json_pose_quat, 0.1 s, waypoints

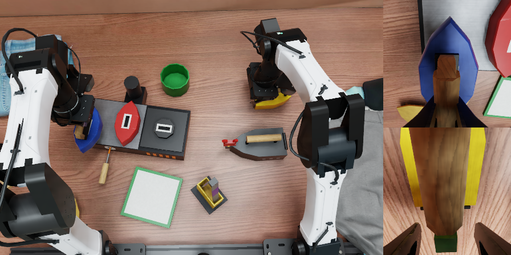R 432 -158 56, -2 13 -99, -100 -3 2, 50. L 319 295 153, -5 0 -100, -14 -99 1, 17. Camera 25 31 893, 34 -1 -94, -3 -100 0
{"right": {"position": [0.432, -0.158, 0.056], "rotation": [0.039, -0.717, 0.694, 0.054], "gripper": 0.050}, "left": {"position": [0.319, 0.295, 0.153], "rotation": [0.002, 0.997, -0.072, -0.024], "gripper": 0.017}}

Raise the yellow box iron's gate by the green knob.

{"right": {"position": [0.432, -0.159, 0.056], "rotation": [0.040, -0.718, 0.693, 0.055], "gripper": 0.008}, "left": {"position": [0.354, 0.281, 0.158], "rotation": [0.000, 0.996, -0.090, -0.007], "gripper": 0.000}}
